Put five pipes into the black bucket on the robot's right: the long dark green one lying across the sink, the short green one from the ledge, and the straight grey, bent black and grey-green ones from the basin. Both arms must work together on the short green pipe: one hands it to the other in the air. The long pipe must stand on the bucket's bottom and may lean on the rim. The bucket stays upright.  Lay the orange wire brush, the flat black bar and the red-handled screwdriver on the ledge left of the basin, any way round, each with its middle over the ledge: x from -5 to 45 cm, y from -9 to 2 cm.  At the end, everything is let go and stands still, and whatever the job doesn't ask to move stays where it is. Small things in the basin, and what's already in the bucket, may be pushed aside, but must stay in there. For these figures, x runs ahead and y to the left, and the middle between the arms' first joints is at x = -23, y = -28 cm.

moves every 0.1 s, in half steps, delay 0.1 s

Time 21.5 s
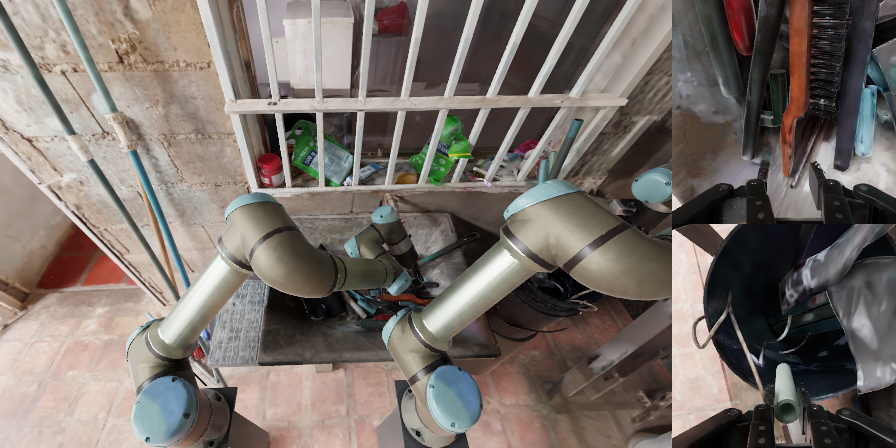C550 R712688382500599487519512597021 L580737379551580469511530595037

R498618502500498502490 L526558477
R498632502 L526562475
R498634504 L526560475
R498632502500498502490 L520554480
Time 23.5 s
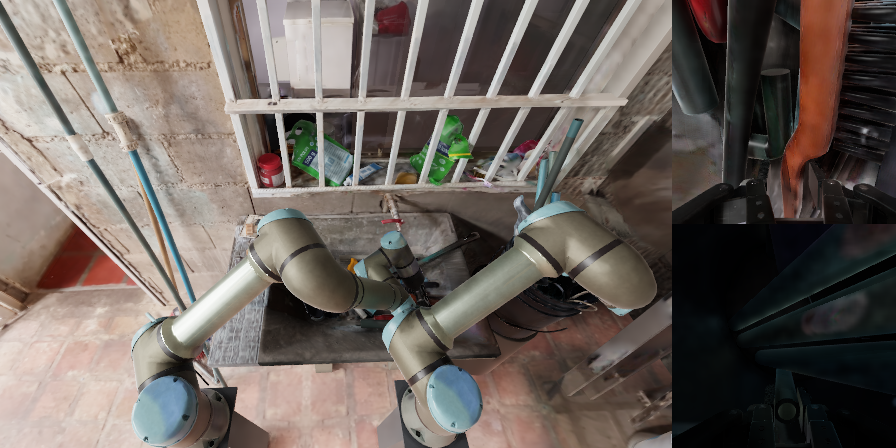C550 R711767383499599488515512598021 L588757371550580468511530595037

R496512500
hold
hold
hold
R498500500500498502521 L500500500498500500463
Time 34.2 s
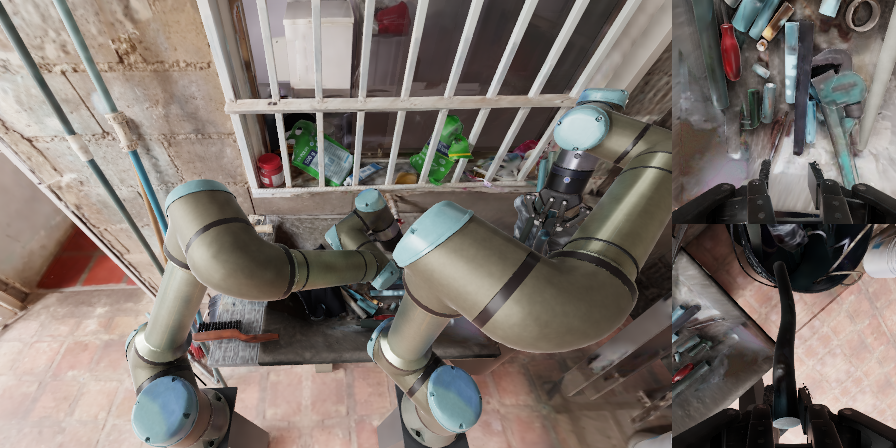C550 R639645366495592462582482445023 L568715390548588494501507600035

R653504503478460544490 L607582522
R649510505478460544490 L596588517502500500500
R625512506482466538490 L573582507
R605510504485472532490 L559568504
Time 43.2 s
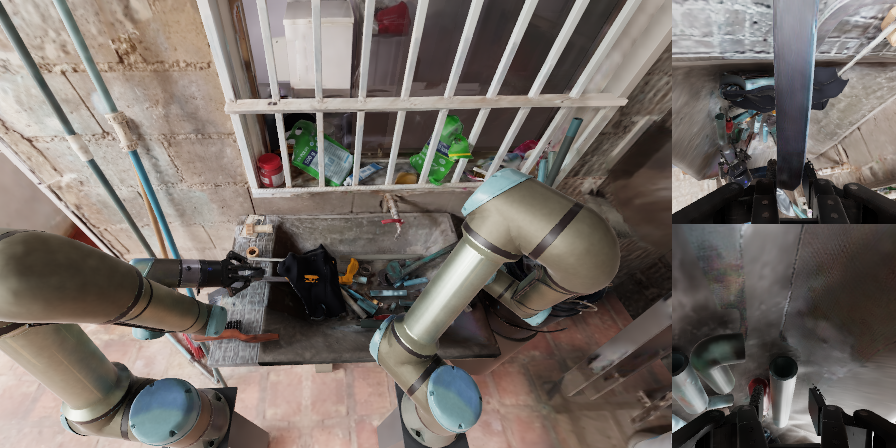C550 R571753355429564471498456410042 L448704369576559528482478596025

R491524487 L544588502471514549490
R493516491 L530584501472510545490
R493516493 L522582500472508545490
R493514493 L514568501475506537490
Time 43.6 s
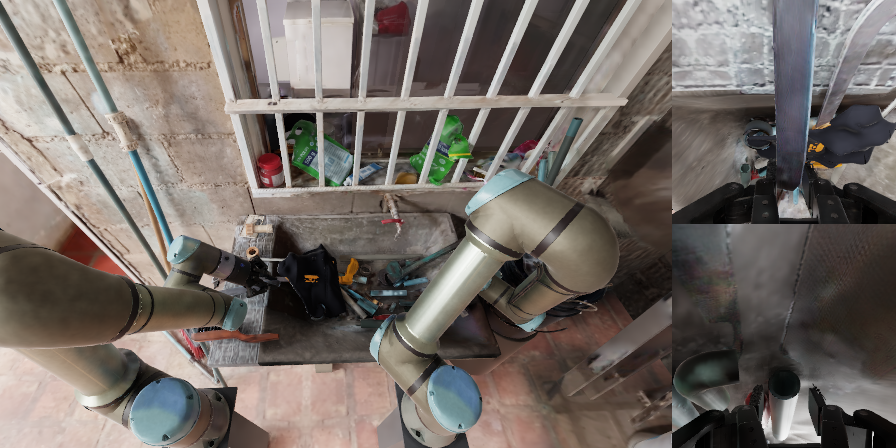C550 R570756353429564471498456410042 L454719370556582510494492599025

R495514492 L510556501479504530490
R497508494 L506540499486502519490
R500504496 L504532500490500517490
L502526500491500513490
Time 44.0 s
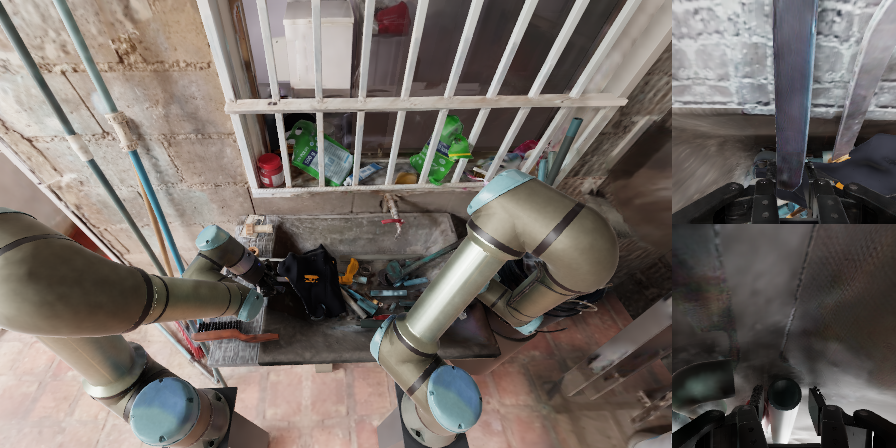C550 R569758352429564471498456410042 L456728370543590500496502600025

L502526500491500513490
L500516500495500507490
L502508500
hold
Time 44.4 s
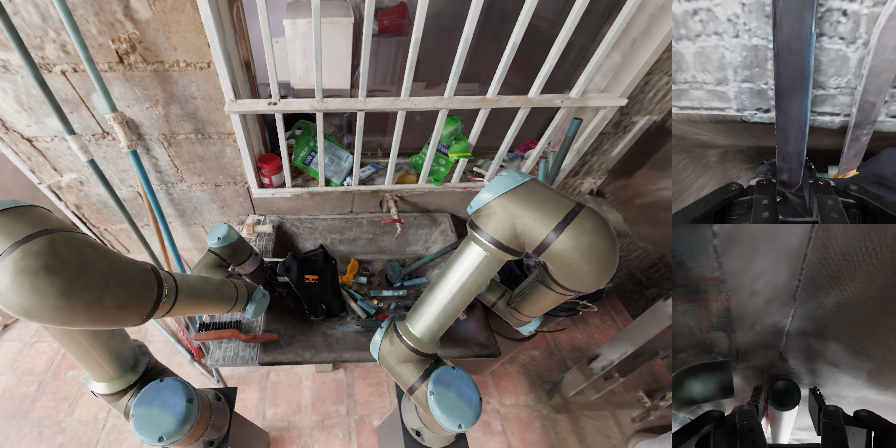C550 R569758352429564471498456410042 L456731370538593497496505600025

hold
R500500500500502500460 L500500500500500500514
R500500500500502500460 L500500500500500500514
R500500500500502500460 L500500500500500500514
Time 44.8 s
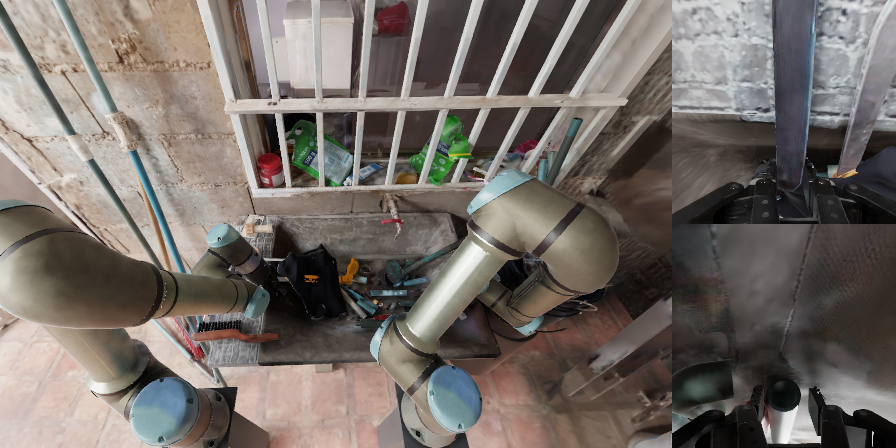C550 R569758352429564471497456410029 L456731370538592497496505600030

R498498500500500500471 L500500500500500500509
R509476511500500500472 L498482500
R518454522500500500472 L496464500
R534424539 L492442501
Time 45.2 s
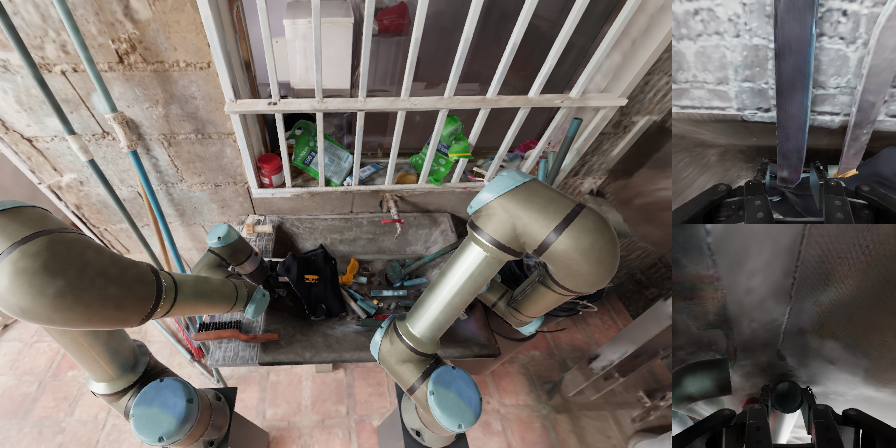C550 R570755354429564471497456410029 L456728369538593496496506600039

R537412545 L490438501
R550388553 L488422503
R554374559 L488410503
R569364551503502492490 L510404501498500500500
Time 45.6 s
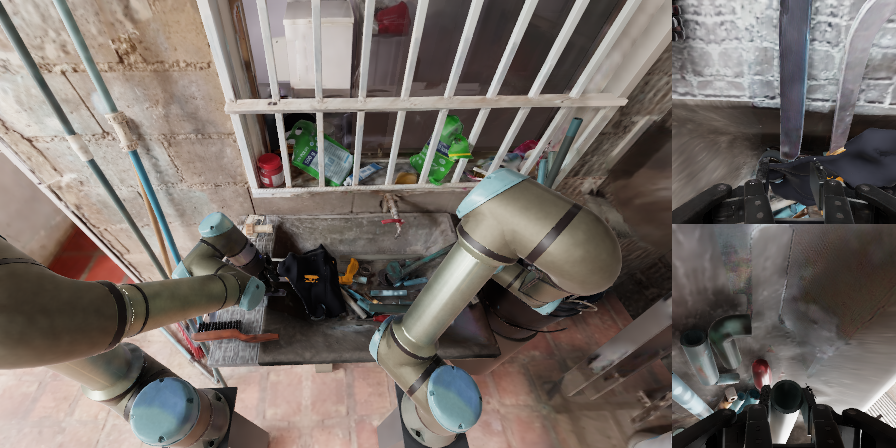C550 R578736362429564471497456410029 L454715370538593496496506600039

R579366542505502485490 L532408499
R596372519508504475490 L570446497494502501500
R605378508511506469490 L590478497494502499500
R612382491512508463490 L606508494492502499500
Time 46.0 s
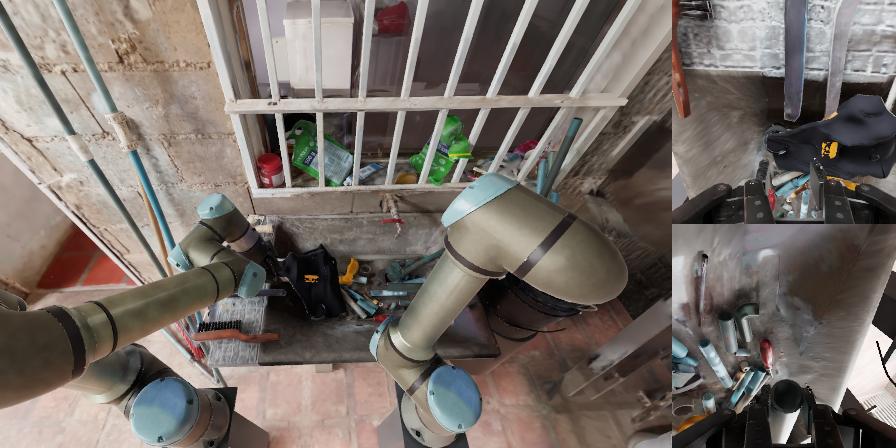C550 R592716368435572474492460409029 L461704369538592494496508600039

R615384489514506458490 L608510493494502499500
R617386484514506458490 L608514493492502501500
R617386484514506458490 L608514495492502499500
R621390486514508458490 L606514496492500499500
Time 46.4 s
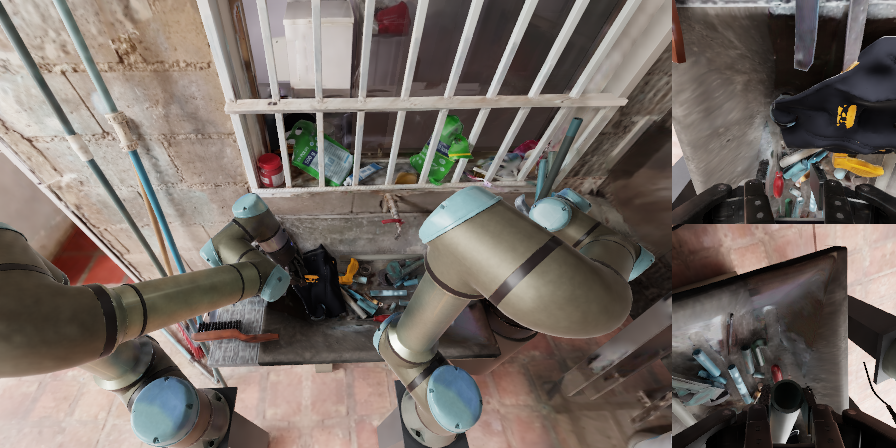C550 R615692365457589485478473406029 L483706368538592489498513599039

R623392488514508456490 L606514494494500499500
R632400493516508456490 L608514493492500501500
R636408497516508456490 L608514493492502501500
R647424506516506456490 L606518496492502499500
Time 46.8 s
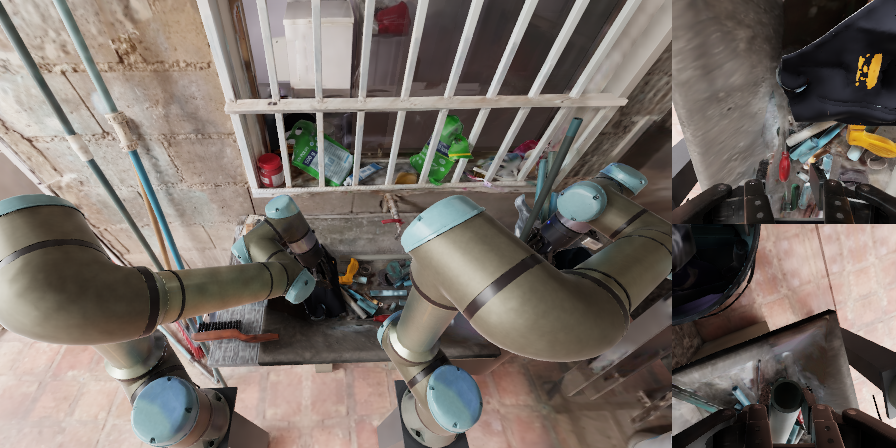C550 R635676364479597493469487406029 L500709367538591485498517598039

R652434511514508454490 L604524494494502499500
R659452518514508456490 L602534496494500499500
R661464522514508456490 L600540496494500501500
R662482528514506458490 L594550499
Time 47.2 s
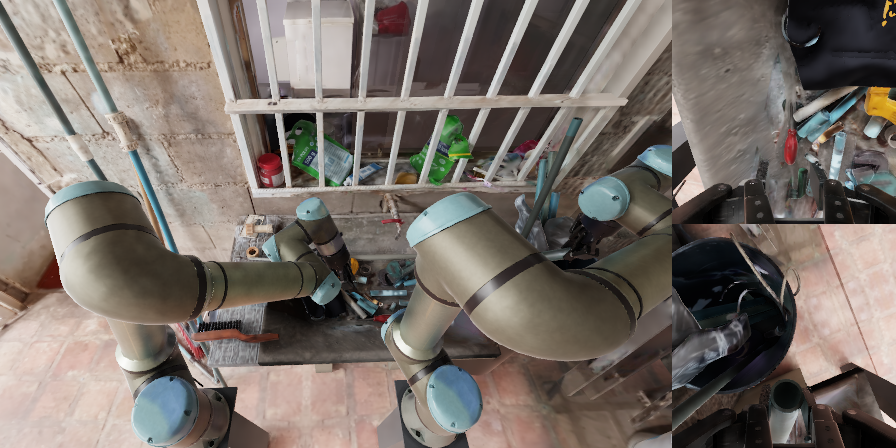C550 R666665367509599504463507407029 L521714366539590480499522598039

R660490534514506458490 L590556497496502500500
R660502536512506463490 L584568498
R663504538512508463490 L578574500
R660508536512508463490 L566576501
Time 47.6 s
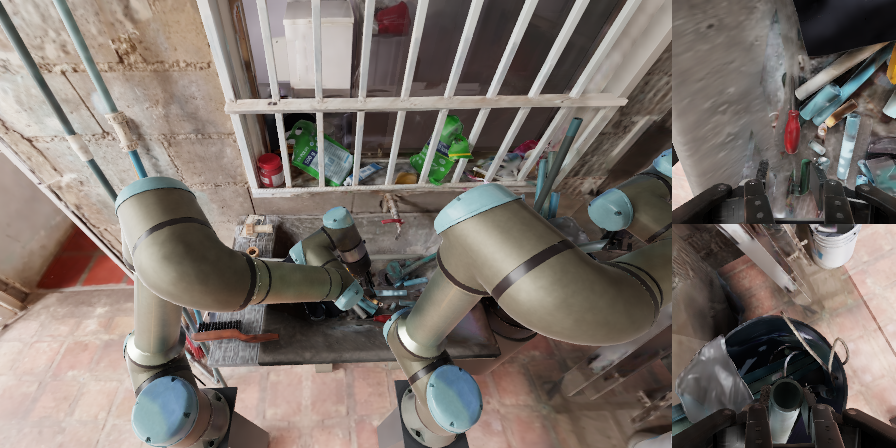C550 R695664374534593511464524410029 L537726366538590478499524597039

R656508537512508463490 L557572502
R630506531511504469490 L542560502
R607506526508504475490 L534550501
R558502512505502485490 L518526500
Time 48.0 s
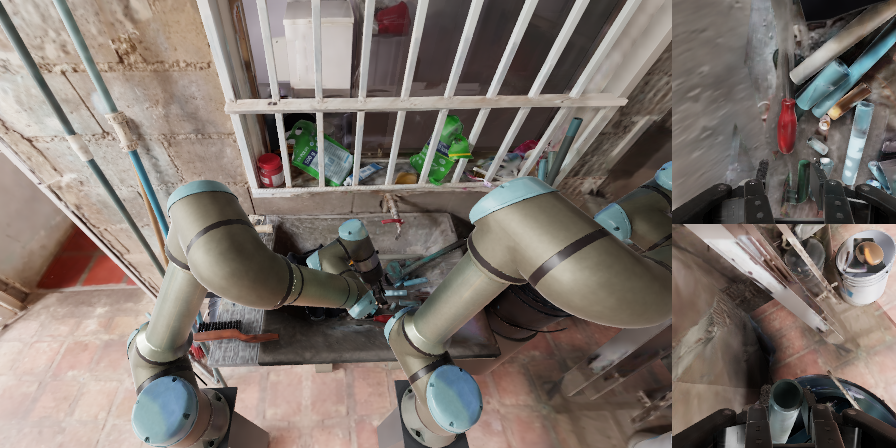C550 R719665380553583516467538413029 L545737366538590478499524597039

R526502503501502494490 L508512499
hold
hold
hold
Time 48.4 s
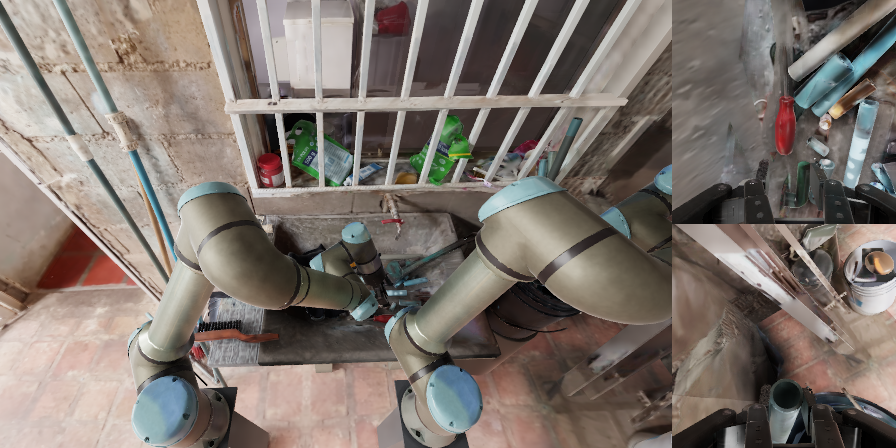C550 R722665380555582516468539414029 L546739366538590478499524597039

R498530502500504502490 L504514498498502498500
R494560505499506506490 L505530491
R489606509499510508490 L511550485500504500500
R487626511497510510490 L510560483500504500500
R485644514499512512490 L512566481
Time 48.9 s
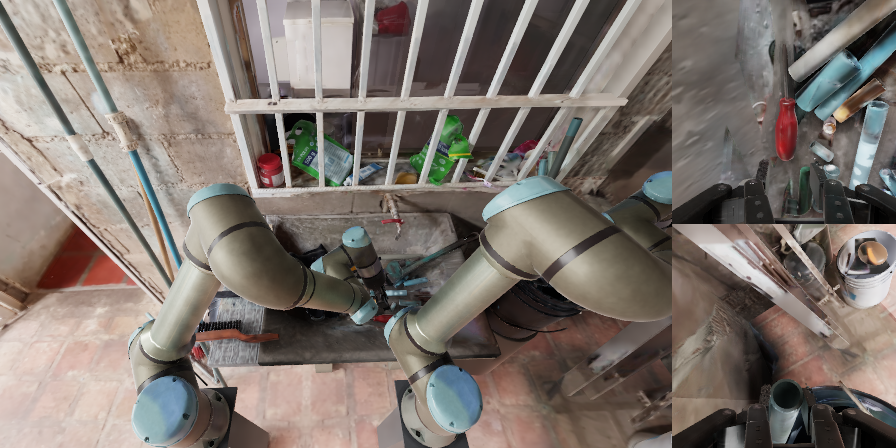C550 R721680381552584513462537415029 L548746364538590477501524597039

R485642516497512512490 L512566483500504500500
R483642514497514512490 L511556485
R483636512497514512490 L509550487
R487624509497512510490 L505536491
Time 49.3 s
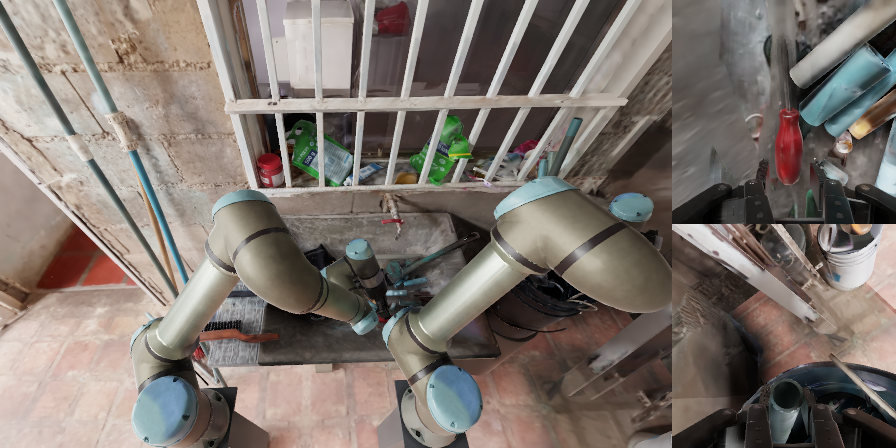C550 R718705384546588508452532419029 L550756361538590477503524597039

R487610507499512510490 L505528493
R489602507497510508490 L504518496
R486600505497512508490 L504518496
R488600505497510508490 L504516496
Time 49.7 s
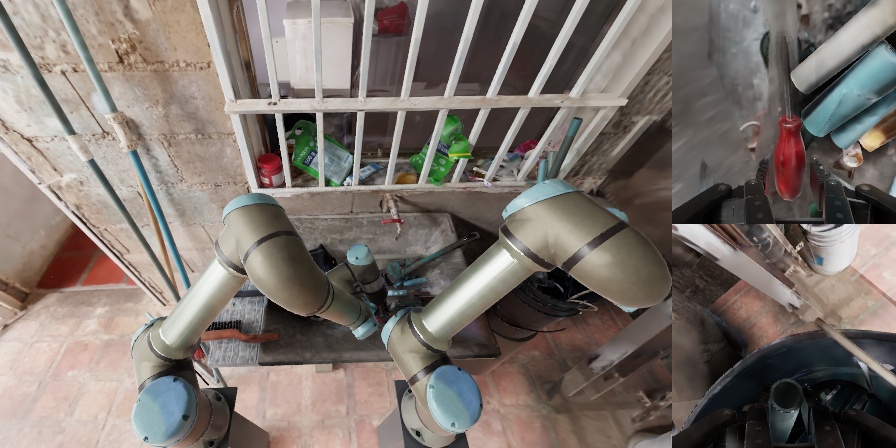C550 R716724384542591503444528422029 L550760360538590477503524597039

R488598505497512508490 L504516496
R488598505497510508490 L502510498
R489596507497510508490 L500506498
R490578505499508506490 L500502500
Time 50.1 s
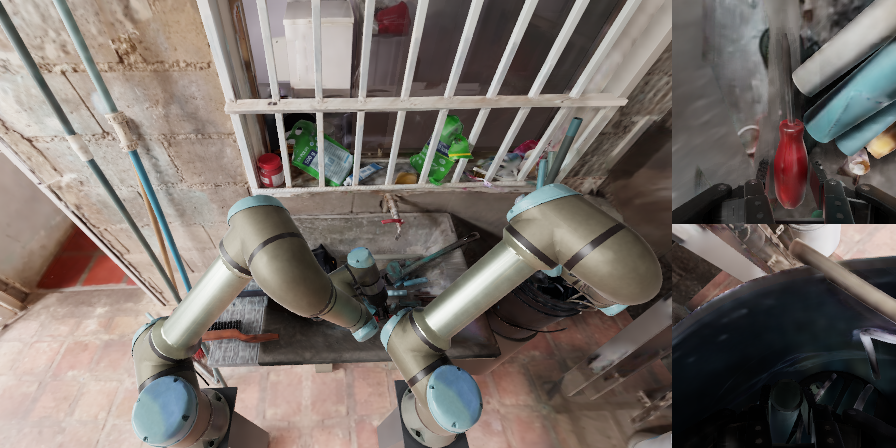C550 R714742385537593499438524425029 L551762360538590477503524597039

R494560505499508506490
R494546503498506504490
R494546503498504504490
R492544503498504504490
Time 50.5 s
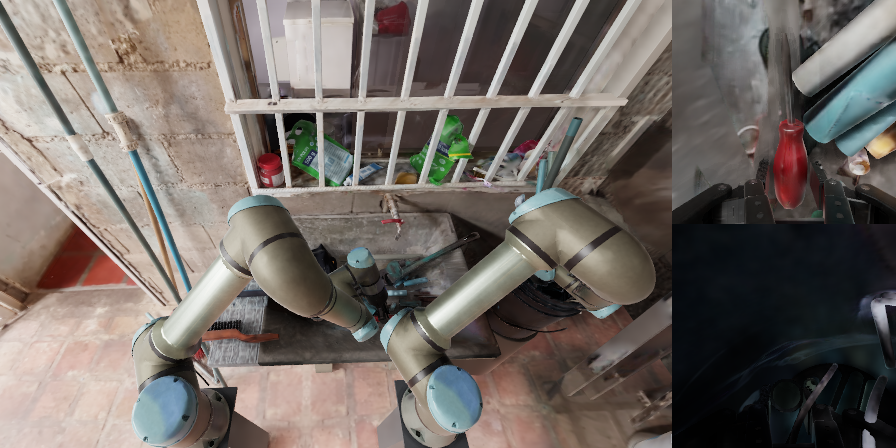C550 R713751385534594496434521428029 L551762360538590477503524597039

R496542504
R496528502
R498514500
hold
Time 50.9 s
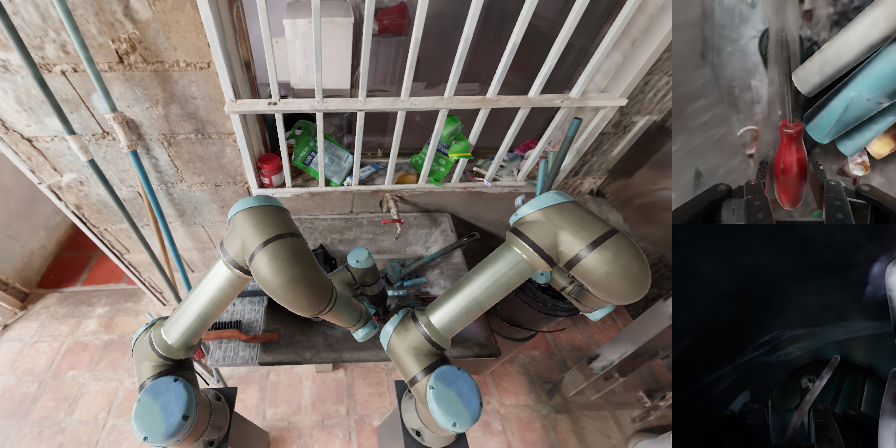C550 R712756386532594496433520429029 L551762360538590477503524597039

hold
hold
R500500502500502500514 L500500500500500500461
R500500502500502500508 L500498500500500500461
R498500500500500500508 L500498500500500500461
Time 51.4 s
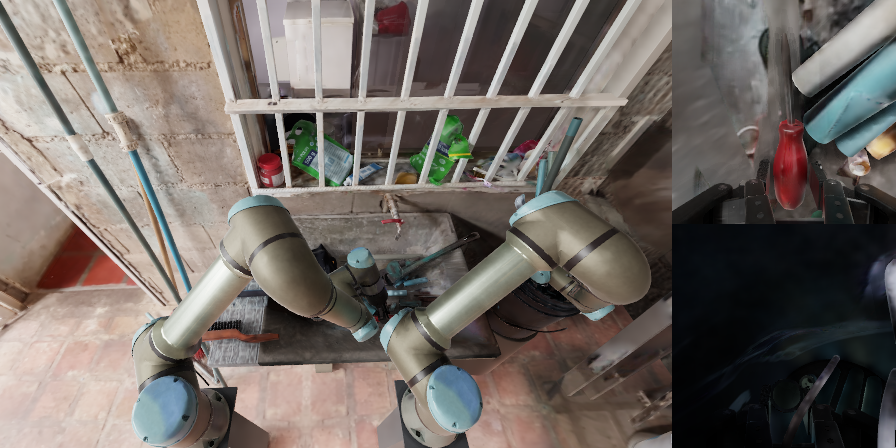C550 R713756386533594495432520429033 L551762360538590477503524597031

R498502500 L500498500500500500470
R502470498500496498500 L496482502500500500470
R510436499502494496500 L495468507500500500470
R512398497503490492500 L491452511
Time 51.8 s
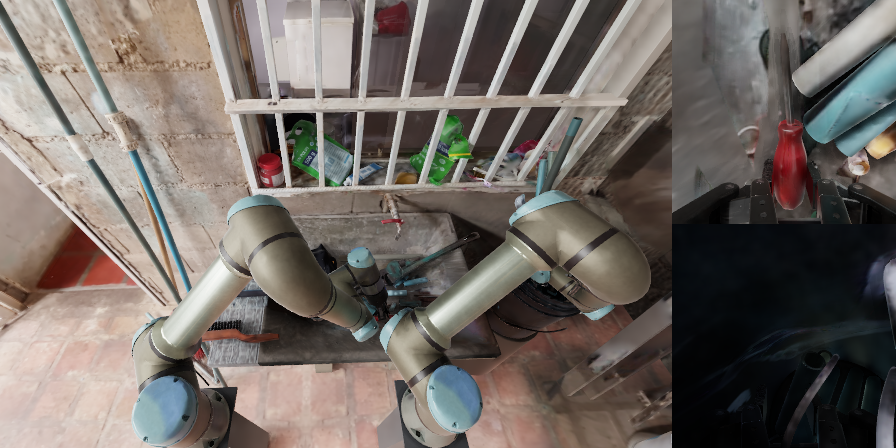C550 R713752386534594496434520428036 L550760360537590477503524597031

R514388495505488489500 L489450513
R514378495505486487500 L483442508
R516378494503486488500 L478436504
R516378494503486490500 L470422499
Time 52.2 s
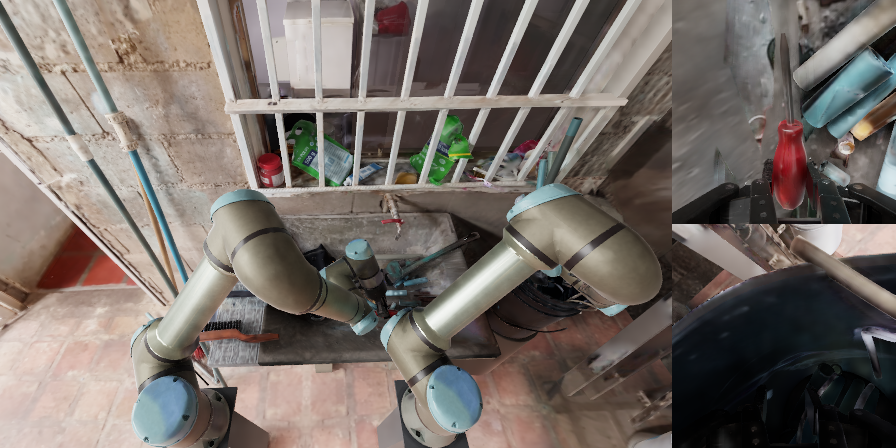C550 R715732385540592502442527423036 L548751361537590477503524597031

R513378493503486490500 L466412497
R515374490503486490500 L459404496
R513370491503488490500 L457402496
R515358488503486488500 L451406495
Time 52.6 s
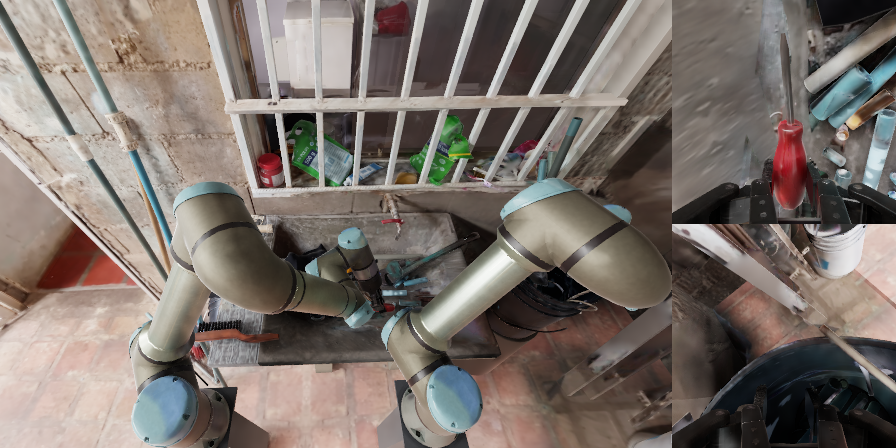C550 R718710384545589507451531419036 L541735360537590477503524597031

R515346488505486485500 L445410495
R488348479503484488500 L433420495
R459356472503484490500 L425426495500498498490
R406402465502484496500 L415440494
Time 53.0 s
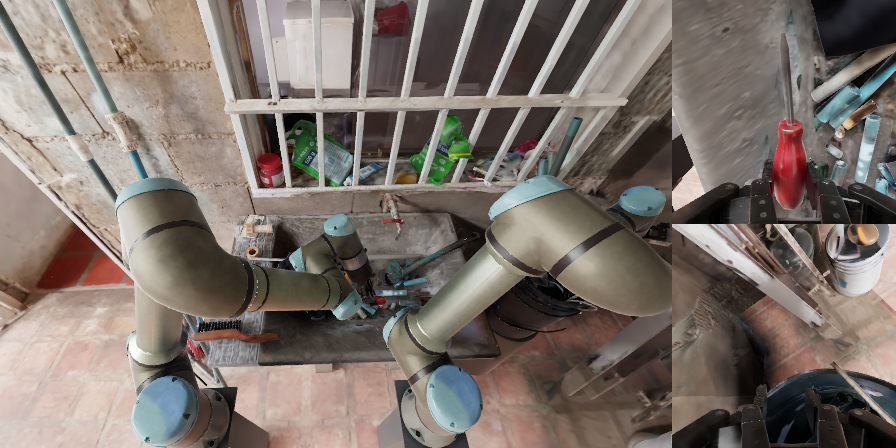C550 R716683381551585513461536415036 L530720359538590477503524597031

R374444462502486498500 L409450495
R349484461500490502500 L403464496500498498490
R348492463500490502500 L401472496
R348496465500490504500 L399478496500496498490
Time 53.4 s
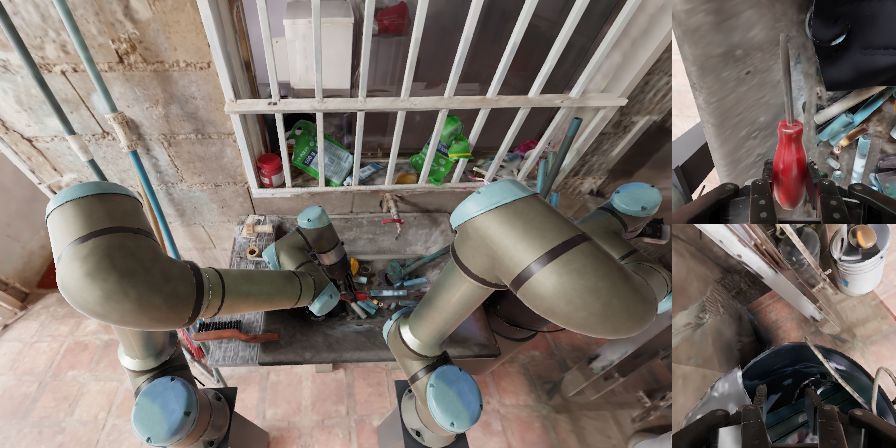C550 R692677374550585517467536413036 L513713358539589477502525597031

R346496465500490504500 L397478496
R344496467500490504500 L397480496502496500490
R344498469500490504500 L397480496
R343498475502490504500 L399480496500496498490
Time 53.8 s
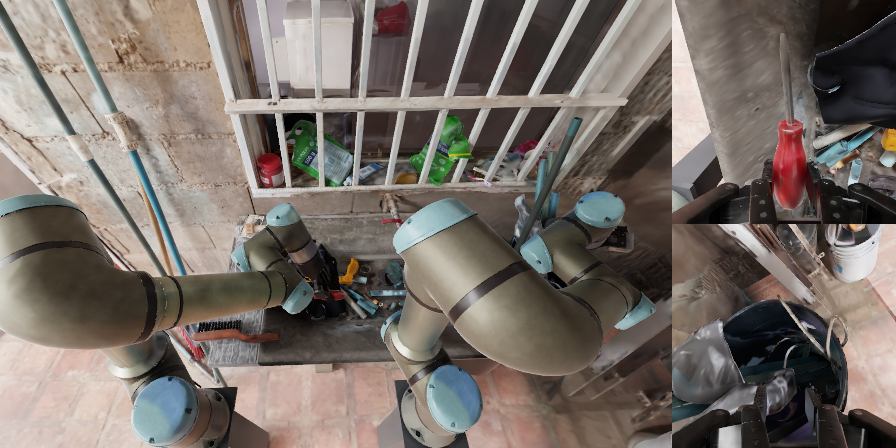C550 R664676368546586520472536411036 L494710357539589478500524597031

R343500479501490506500 L397480496
R342498488501490506500 L397480496
R343498493500488504500 L397482496502498500490
R341498502502488504500 L399484496
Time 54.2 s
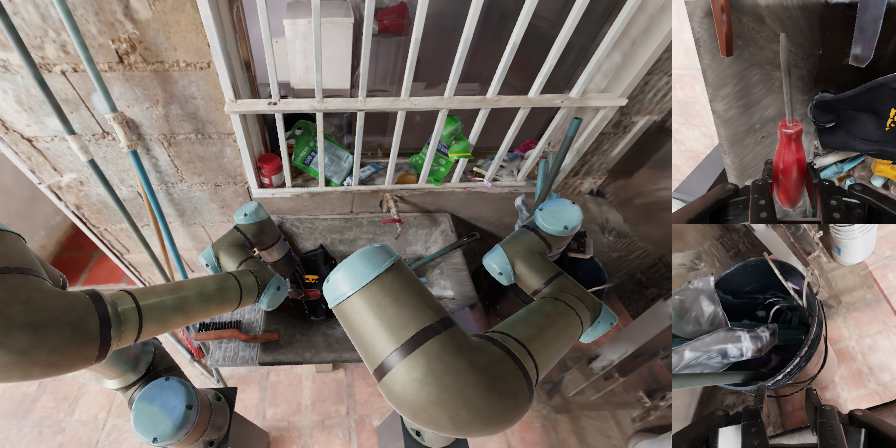C550 R639676365542588523476535410036 L478707356540589478499525597031

R342500506500488504500 L397484494502496498490
R343500514501490506500 L397492496
R343500518500490504500 L397500496
R344500524500490504500 L399514496500498500490
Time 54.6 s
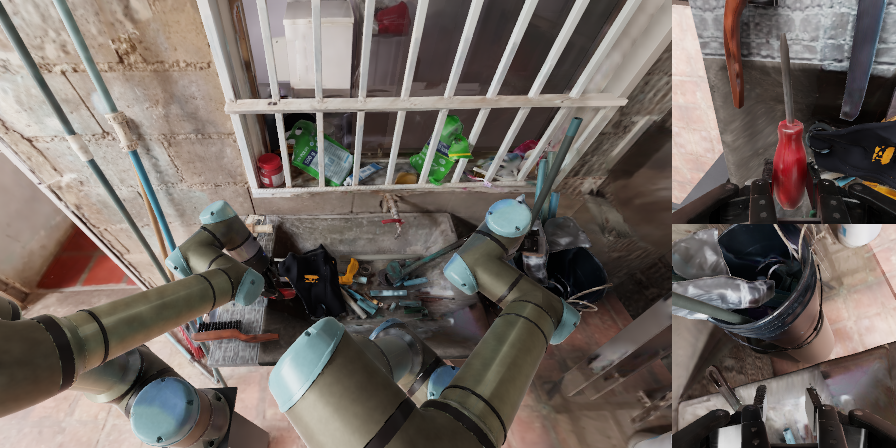C550 R607676367538589527482535408036 L458705355541589479497524597031

R344500526500488504500 L399522496
R344502528501488506500 L411532497
R344500528501488506500 L419534498
R344500528501488506500 L439534496
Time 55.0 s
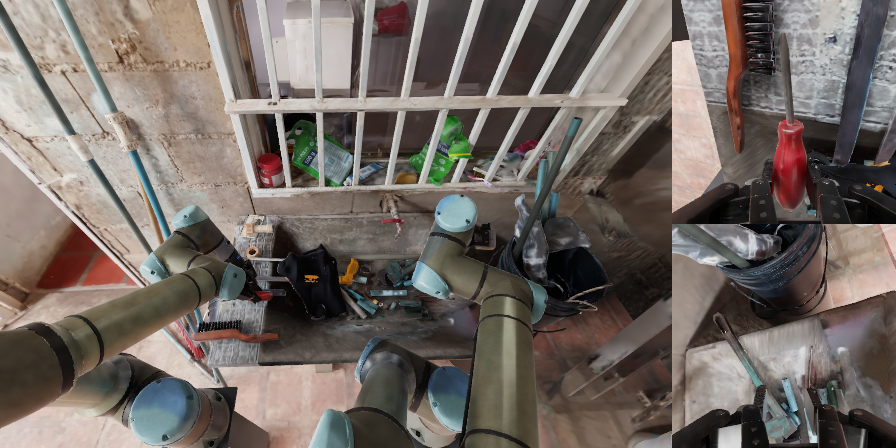C550 R579676372533590530488535407036 L441710354541589479497524597031

R346500527500488504500 L449530497
R347510533500488504500 L474518499
R349520537500490504500 L486508501
R356540546501490506500
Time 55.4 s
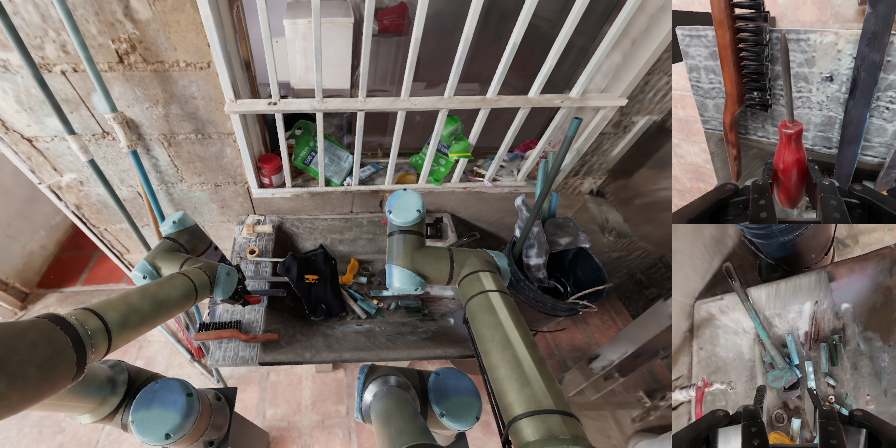C550 R551678378528591532494535407036 L435714354541589479496525597031

R365554554500490504500
R382576562500490504500
R390588565500492504500
R406604570500492504500
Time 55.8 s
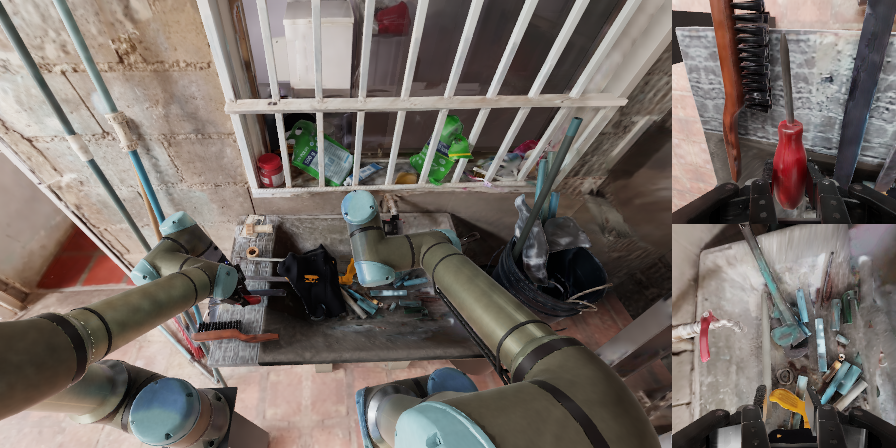C550 R531688387524591534498535406036 L435714354541589479496525597031

R413610571500492504500
R425616574500494502500
R429618571500496502500
R447626570
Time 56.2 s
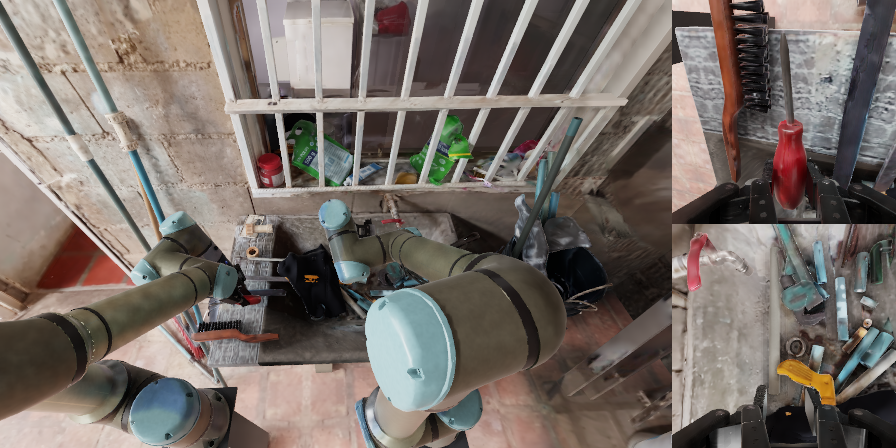C550 R514711402520592535501535406036 L435714354541589479496524597031

R462630564500496502500
R483614554
R490592541
R500548522
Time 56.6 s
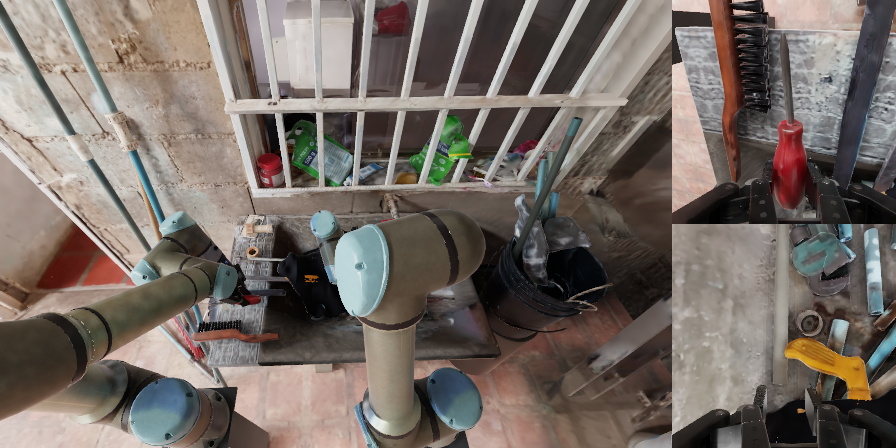C550 R509731412519592535503535406036 L435714354541589479496524597031

R501522510
hold
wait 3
R503524512 L500518500
R506548520 L500534500
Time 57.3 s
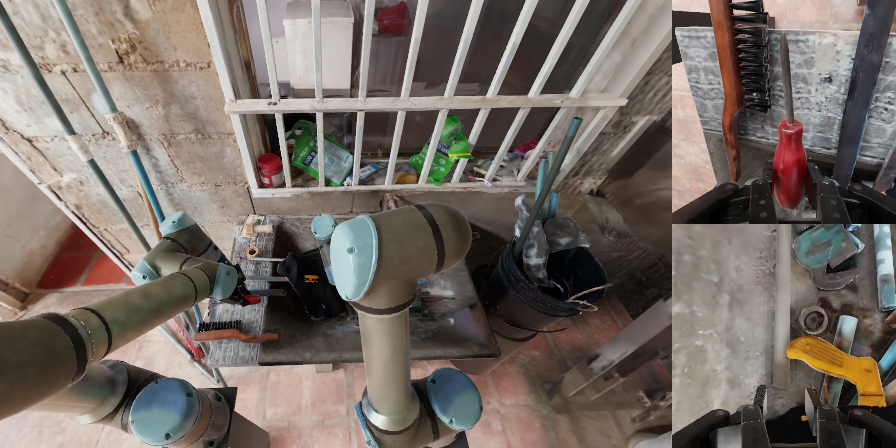C550 R509734413519592535503535407036 L435714354541589479496524597031

R509578531500502500500 L500550498
R512590535 L500550498
R514588535 L500542498
R513578529 L500530498
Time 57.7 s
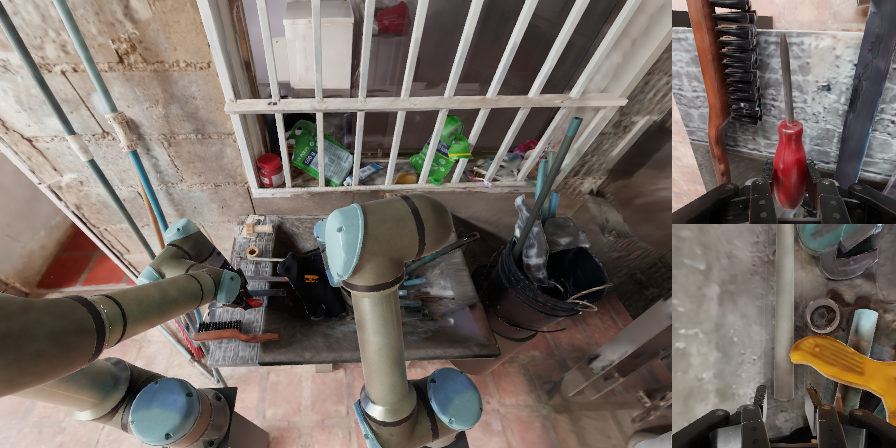C550 R511750419519592535502536407036 L435723354541589479496524597031

R508552519 L500520498
R505538514 L500518496
R503524510 L500518498
R505524510 L500518498
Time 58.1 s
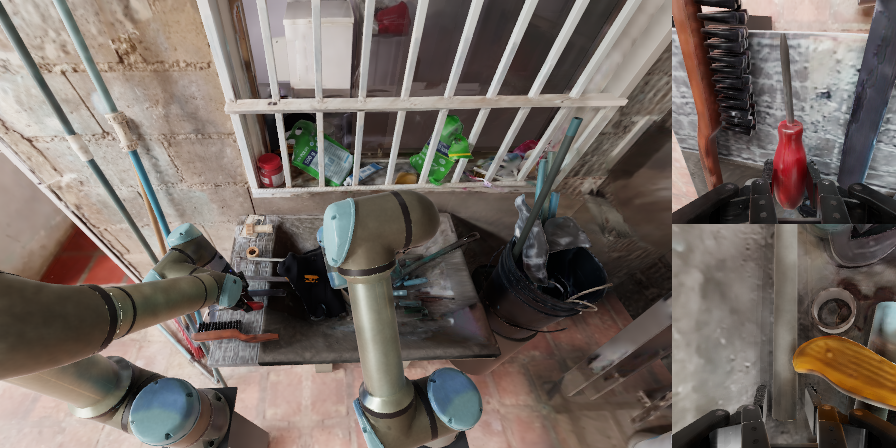C550 R513757422519592535502535407036 L435726354541589479496524597031

R503514506 L500512498
R502506502 L500504496
hold
hold
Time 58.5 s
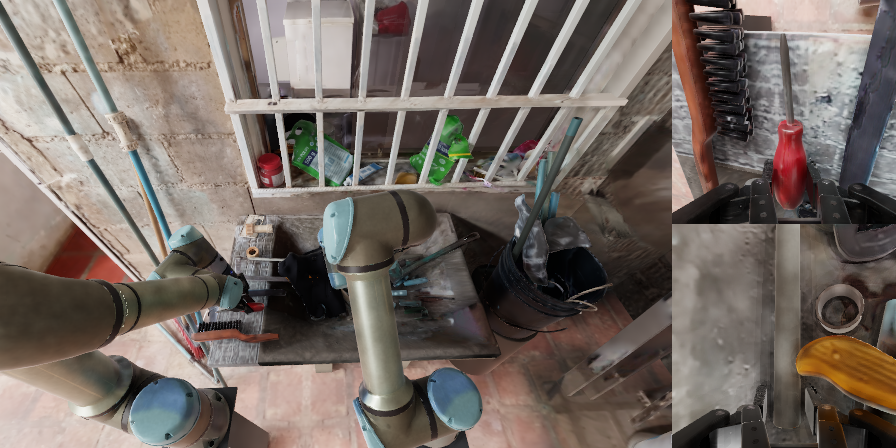C550 R513759423519592535502536407036 L435727354541589479496524597030

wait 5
R500502498500502500464 L502500500500500500514
R500500498500502500464 L500500500500500500509
R500500500500500500464 L500500500500500500509
R498498500500498500477
